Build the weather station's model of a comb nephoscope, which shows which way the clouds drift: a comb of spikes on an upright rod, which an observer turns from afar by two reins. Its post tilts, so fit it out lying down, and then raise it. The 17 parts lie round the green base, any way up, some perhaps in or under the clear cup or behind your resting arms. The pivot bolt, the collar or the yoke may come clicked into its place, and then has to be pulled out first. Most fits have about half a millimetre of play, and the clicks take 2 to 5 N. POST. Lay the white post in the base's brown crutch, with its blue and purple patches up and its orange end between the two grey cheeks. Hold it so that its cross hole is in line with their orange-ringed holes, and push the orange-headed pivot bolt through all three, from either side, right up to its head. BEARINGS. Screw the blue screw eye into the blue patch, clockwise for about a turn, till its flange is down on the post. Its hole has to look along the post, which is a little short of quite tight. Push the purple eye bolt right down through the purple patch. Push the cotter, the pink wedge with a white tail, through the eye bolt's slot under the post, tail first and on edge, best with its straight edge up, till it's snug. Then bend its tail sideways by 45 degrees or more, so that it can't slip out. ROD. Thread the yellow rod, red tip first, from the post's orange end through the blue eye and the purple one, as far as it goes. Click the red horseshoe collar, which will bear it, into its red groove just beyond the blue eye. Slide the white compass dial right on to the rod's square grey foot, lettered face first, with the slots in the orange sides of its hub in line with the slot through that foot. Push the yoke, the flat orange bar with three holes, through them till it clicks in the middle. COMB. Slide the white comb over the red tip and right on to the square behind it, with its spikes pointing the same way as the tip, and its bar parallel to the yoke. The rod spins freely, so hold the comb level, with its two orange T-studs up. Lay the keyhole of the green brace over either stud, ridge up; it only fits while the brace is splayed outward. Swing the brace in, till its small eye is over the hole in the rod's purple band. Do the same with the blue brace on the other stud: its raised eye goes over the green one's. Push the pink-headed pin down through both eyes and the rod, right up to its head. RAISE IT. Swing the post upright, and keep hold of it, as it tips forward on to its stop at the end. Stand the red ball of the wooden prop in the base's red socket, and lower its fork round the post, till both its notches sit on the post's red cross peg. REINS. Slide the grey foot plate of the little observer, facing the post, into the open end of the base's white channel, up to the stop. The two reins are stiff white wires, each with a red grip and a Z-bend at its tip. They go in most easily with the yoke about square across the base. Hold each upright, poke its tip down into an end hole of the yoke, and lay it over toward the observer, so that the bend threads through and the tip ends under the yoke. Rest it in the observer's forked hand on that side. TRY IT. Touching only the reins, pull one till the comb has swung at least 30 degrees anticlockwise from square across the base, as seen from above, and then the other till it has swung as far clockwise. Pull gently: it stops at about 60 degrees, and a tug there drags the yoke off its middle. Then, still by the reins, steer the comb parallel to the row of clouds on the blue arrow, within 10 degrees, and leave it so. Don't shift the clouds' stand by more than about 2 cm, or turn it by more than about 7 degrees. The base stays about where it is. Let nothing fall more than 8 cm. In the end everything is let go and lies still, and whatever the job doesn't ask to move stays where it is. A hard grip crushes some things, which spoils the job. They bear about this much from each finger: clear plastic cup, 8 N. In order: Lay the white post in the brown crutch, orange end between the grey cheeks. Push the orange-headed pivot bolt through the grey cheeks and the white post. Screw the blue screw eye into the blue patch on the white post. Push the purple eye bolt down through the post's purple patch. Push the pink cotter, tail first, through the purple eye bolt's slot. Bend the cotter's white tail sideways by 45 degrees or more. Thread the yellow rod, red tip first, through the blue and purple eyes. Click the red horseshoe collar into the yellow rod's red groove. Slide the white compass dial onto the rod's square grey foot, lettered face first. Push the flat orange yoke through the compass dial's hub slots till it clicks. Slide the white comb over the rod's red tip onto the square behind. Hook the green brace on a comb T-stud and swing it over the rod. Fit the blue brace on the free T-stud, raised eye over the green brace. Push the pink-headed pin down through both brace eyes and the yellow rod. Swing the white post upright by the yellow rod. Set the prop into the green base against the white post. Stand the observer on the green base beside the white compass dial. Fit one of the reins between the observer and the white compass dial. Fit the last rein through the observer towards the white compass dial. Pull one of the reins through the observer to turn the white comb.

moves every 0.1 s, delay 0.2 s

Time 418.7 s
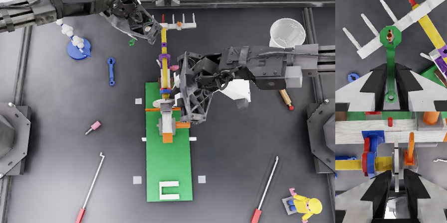C573 R497668307451587499504501400013 L479667350516596524583500444008

R500499501501499501486
hold
hold
hold
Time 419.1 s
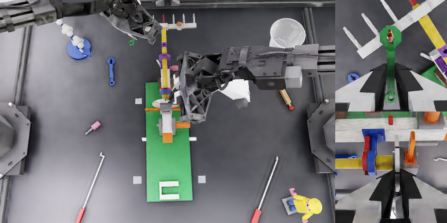C573 R497668307451587499504501400003 L479667350516596524583500444008

hold
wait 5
R500500500 L500501500501500501493
L501503500502500502493
L501505500
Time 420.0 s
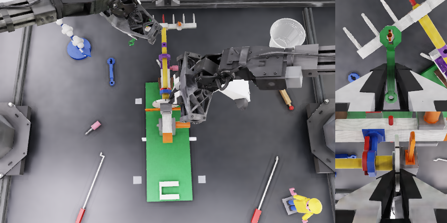C573 R497668307451587499504501400003 L478667350516596524583500444008

L501506499
R500500501500500501497 L503505497
R500500501500500502497 L503505497
R500500501500500503497 L502505495
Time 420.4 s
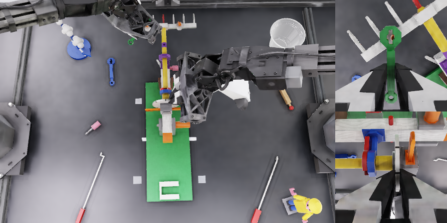C573 R497668307450587499504501400003 L478668352515595526583502444008

R501500500500500504497 L501504494
R501500500500500504497 L500503496
R501500501500500503497 L499502497
R501500500499500503497 L500502499
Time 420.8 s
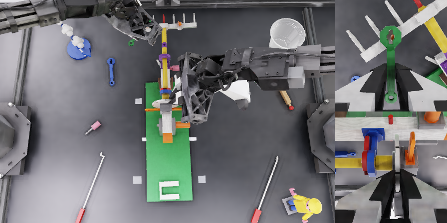C573 R497668307447585499505502400003 L478669351514596526583503444008

R501501500500500503497 L501502499
R500500500500500504497 L501502499
R501502501500500504497 L503503498
L502503497
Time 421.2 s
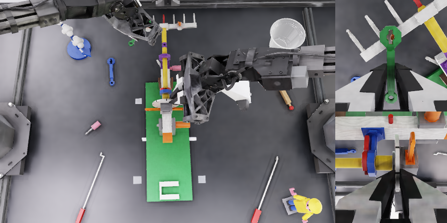C573 R497668307444583499504501400003 L478669351515595526583503444008

L501504496
L500505495
L499505496
L499505496
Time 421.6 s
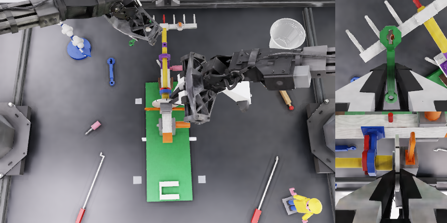C573 R497667307442581498504501400003 L478669352515595526583502444008

L500506497
L500506497
L500506497
L500506497
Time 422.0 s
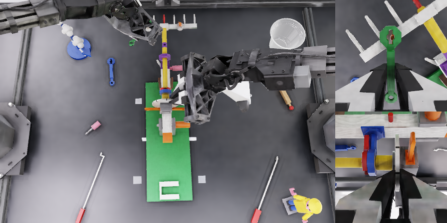C573 R497667307441581498504501400003 L478669352515595527583502444008

L500506497
L500506497
L499506497
L499506497
L500505497
L500505497
L499506496
L500505497
L500505497
L500505497
L499506496
L499505497
L500505497
L500504497497500501493
L501503497496501500493
L501505497497501500493
L501507498
L501507497
L500508497
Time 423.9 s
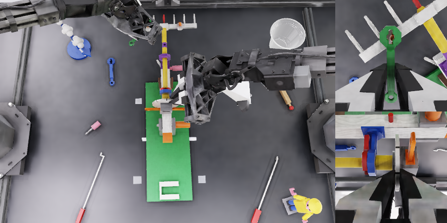C573 R497667307441581498504501400003 L479669352516595525583501444008

L499508497
L499508497
L499508497498500502493
L499507497
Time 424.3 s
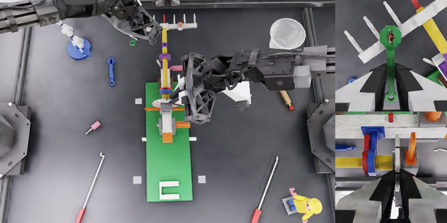C573 R497667307441581498504501400003 L479669352516595525583500444008

L499507497
L499506497
L499506497
L499506497
L499506497
L499506497
L499506497
L499506497
L499506497
L499506497
L499506497
L499506497
L499506498
L499506497
L499501497496501502493
L500496497494501503493
L500497497495500502493
L500498497
L501497500
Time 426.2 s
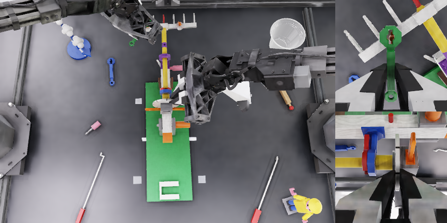C573 R497668307442581498504501400003 L478669351514597521583500444008

L501496501
L501496501
L501496501
L502495502
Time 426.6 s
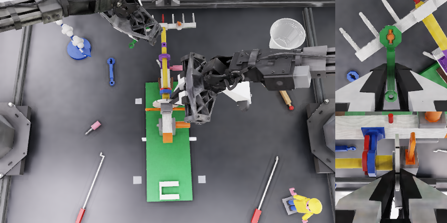C573 R497668307442581498504501400003 L478670350513597519583500444008

L502495502
L501497501
hold
hold
hold
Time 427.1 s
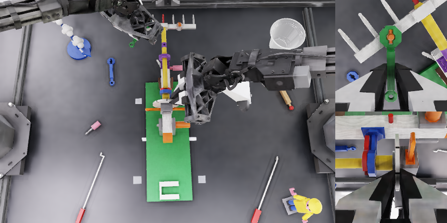C573 R497668307442581498504501400003 L479669350514597519583499444008

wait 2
L501499499500499501493
L501499498500498503493
L500501497500498503493
L500504496
L499506497
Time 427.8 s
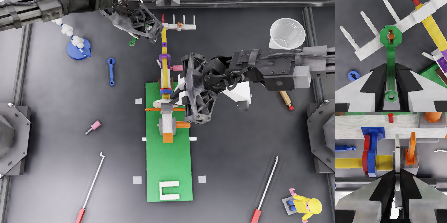C573 R497668307442581498504501400003 L478668351513597520584500445008

L497506498
L499505499
L499505499
L500505498
L500506497
L499506497
L499505496
L498505497
L498506498
L498506498
L499506498
L499506498
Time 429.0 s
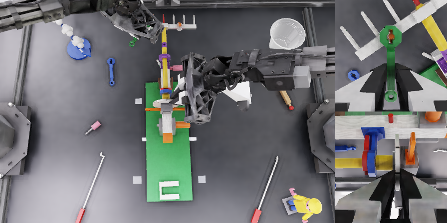C573 R497668307442581498504501400003 L479668351512597520584501445008

L499506497
L499506497
L499506497
L499506497
L499506497
L499505497
L499504497
L499503498
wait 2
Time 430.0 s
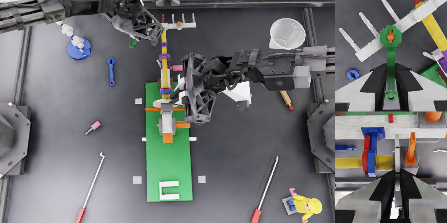C573 R497668307442581498504501400003 L479669350511597520584502446008

L500503500
L501504501
L501504501
L500502500
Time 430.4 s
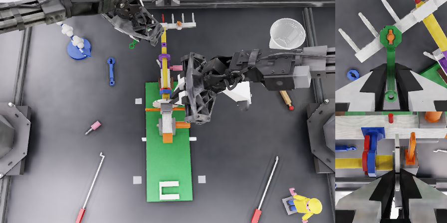C573 R497668307442581498504501400003 L478670350511597520584502445008

hold
hold
hold
L501500500
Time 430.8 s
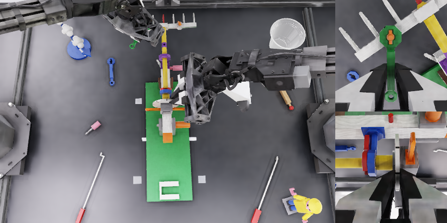C573 R497668307442581498504501400003 L479671350511597520584502445008

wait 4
L501500499500498500493
L502500499501495500493
L503500498500493500493
L504500497500491500493
L504500497500490500493
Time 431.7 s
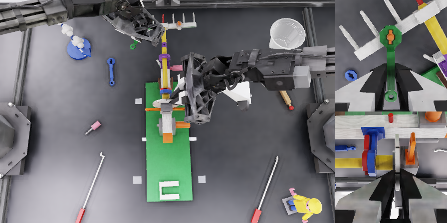C573 R497668307442581498504501400003 L479671350510597521586502449008

L505500497500490500493
L505499497500489500493
L505500497500488501493
L505500497500488501493
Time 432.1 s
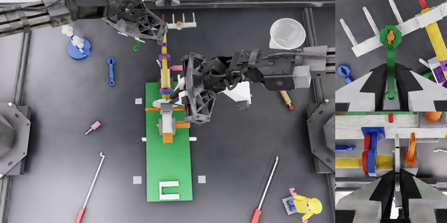C573 R497668307442581498504501400003 L480671349508597522592501461008

L506499497500487500493
L506499497500486500493
L506499498500486500493
L505499499499486500493
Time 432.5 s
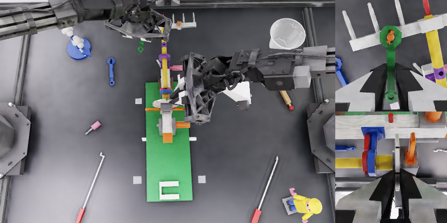C573 R497668307442581498504501400003 L482671349504597523598501478008

L505498498499486500493
L506498498499486500493
L506498499499486500493
L506498499499486500493
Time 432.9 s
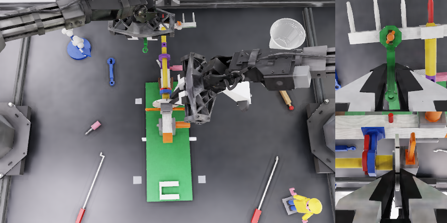C573 R497668307442581498504501400003 L484671349500598522600501497008

L505498500499485500493
L506498499499485500493
L506498499499485500493
L506499499500486500493
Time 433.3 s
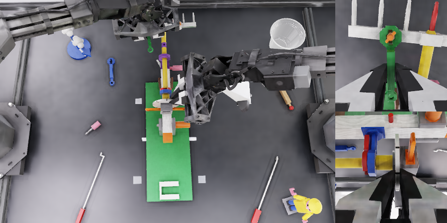C573 R497668307442581498504501400003 L486671349496598520599501516008

L506498500500486500493
L505498500500487500493
L505498500500487500493
L504498501500488500493
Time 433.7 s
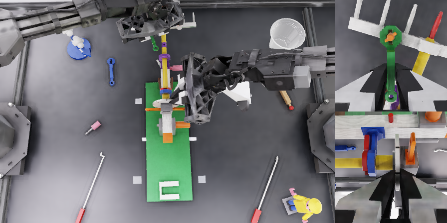C573 R497668307442581498504501400003 L488671349492598519594501534008

L504498500500488500493
L504498500500489500493
L504498500500489500493
L503498500500490500493
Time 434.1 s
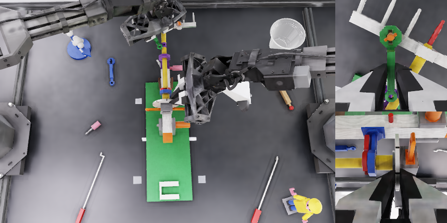C573 R497668307442581498504501400003 L490671350490598518587500549008

L503499501500490500493
L502499501501492501493
L502499500502494502493
L501499500502497501493
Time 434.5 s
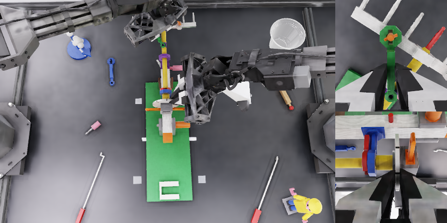C573 R497668307442581498504501400003 L491671351487598516580500559008

L501500499
hold
hold
hold
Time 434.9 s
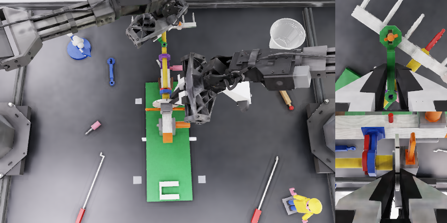C573 R497668307442581498504501400003 L491670351486598517578500562008

hold
hold
hold
L500500500500500500514
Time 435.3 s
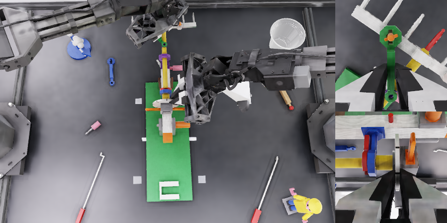C573 R497668307442581498504501400003 L491670351486597518578500563008

hold
L500499499500500501496
L499498502500500500491
L498498503
L499497504
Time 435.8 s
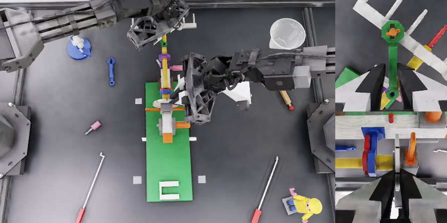C573 R497668307442581498505501400003 L492671350485597517578501562011

L499497503
L499497503
L499498502500499500506
L499497503500499500506
L499498503
L500498502
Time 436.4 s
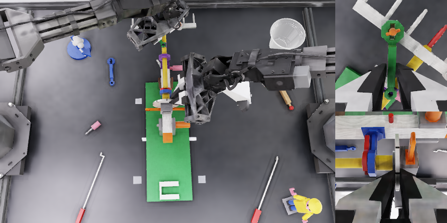C573 R497668307442581498505501400003 L492671350485597517578501562012

hold
hold
L501493499
L502487498
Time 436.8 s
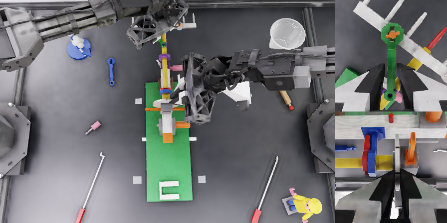C573 R497668307442581498505501400003 L491671350485597517578501563014

L503478496500500499500
L503473494
L503479494
L503486495
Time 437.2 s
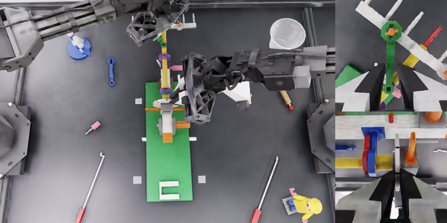C573 R497668307442581498505501400003 L492667350484597517577501564014

L503491496
L503493496
L503493495
L503493495
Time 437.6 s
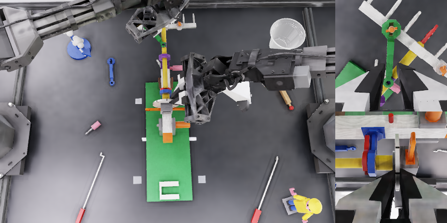C573 R497668307442581498505501400003 L492664350484597517577501564014

L502495495
L502497497
hold
hold
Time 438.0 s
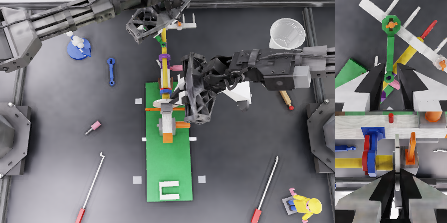C573 R497668307442581498505501400003 L492662349485597517577501563014

hold
R500500500500500499514
hold
hold
R498498500500501501492
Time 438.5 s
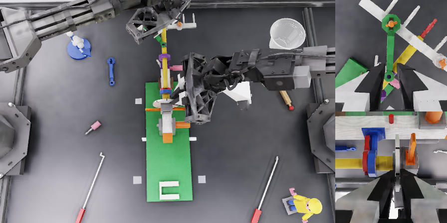C573 R498668307442582499505502400010 L492662349486597517578500563014

R499498500500501501491
R499498500500500501495
hold
hold
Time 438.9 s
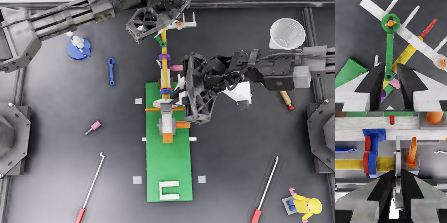C573 R498668307442582499504502400005 L492662349486597517578500563014

hold
hold
R500500499500500500508
R500499499500500500508
R500499500500500500505
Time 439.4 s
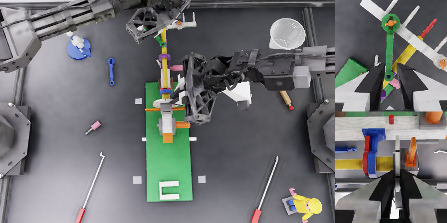C573 R498668307442581499504501400005 L492662349486597517578500563014

hold
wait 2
R504493500
R509486500
R515479501
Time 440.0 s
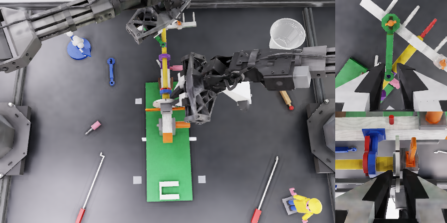C573 R498668307442582499504501400011 L492662349486597517578500563014

R520475502
R516485502
R510496503
R506503502
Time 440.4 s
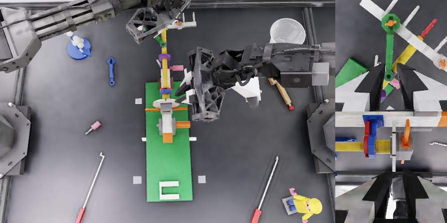C573 R501660307441581498506502400011 L492662349486597517578500563014

R505505503
R505504503
R505505503
R503503502
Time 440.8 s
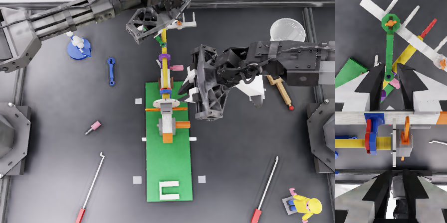C573 R502659307441581498505502400011 L492662349486597517578500563014

R501502501
hold
hold
hold
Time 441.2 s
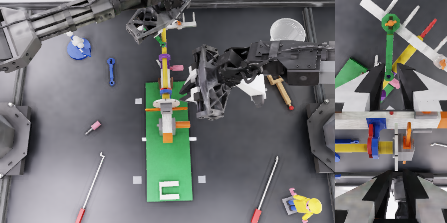C573 R503660307442581499505502400011 L492662349486597517578500563014

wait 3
L490503496504505502508
L479505493509509504508
L472508488511513506505
L470511484512515506500
L469519483511516506500
L468525484510516506500
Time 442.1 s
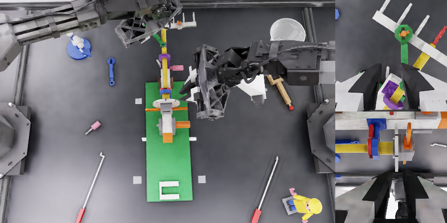C573 R503660307442581499504502400011 L485663347485595528583497555021

L477522488506511505500
L478525487504511505500
L475529486504512505500
L475530485503512504500
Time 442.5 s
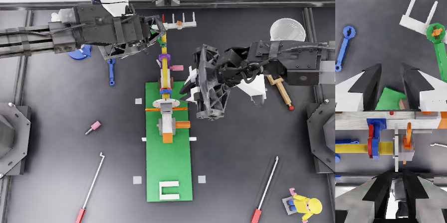C573 R503660307442581499504502400011 L476669343486590541592496540022

L476532484502512504500
L477531485502511504500
L478530486502510504500
L482525489502508504500
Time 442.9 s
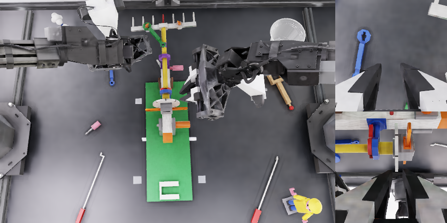C573 R503660307442581499504502400011 L468677338490588546596497527022

L485522490501507504500
L486520491501506504500
L487518492500505504500
L488517492500505504500
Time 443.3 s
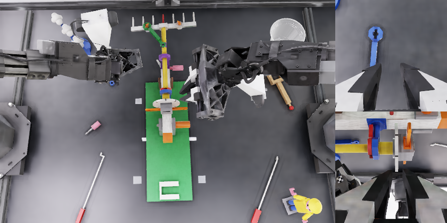C573 R503660307442581499504502400011 L463683336493587549598498518022

L489515493500504503500
L490515493500503503500
L491514494500503503500
L490515494500503504500
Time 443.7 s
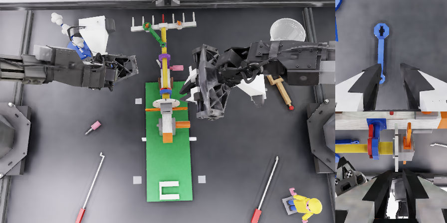C573 R503660307442581499504502400011 L460685334495586550599498513022

L491513494500503504500
L493511495500502503500
L494509496500501503500
L494509496499501503500
